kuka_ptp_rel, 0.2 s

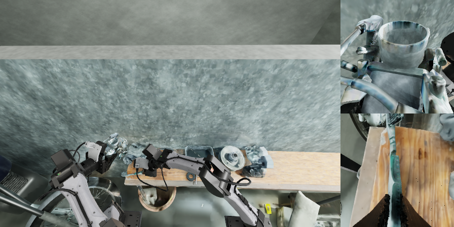R joints 61 138 107 -29 -20 -30, 229 223 30, -6 59 -81, 99 11 1, 14. L joints 48 53 54 -64 57 56, 227 351 249, 78 -38 -49, -42 -91 4, 54. Camera -88 40 869, 68 5 -73, 4 -100 -2

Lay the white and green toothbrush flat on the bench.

R: PTP_REL {A1 -0.41, A2 1.26, A3 1.81, A4 -0.60, A5 0.34, A6 0.53}
R: GRIP(0.0)
L: GRIP(14.0)
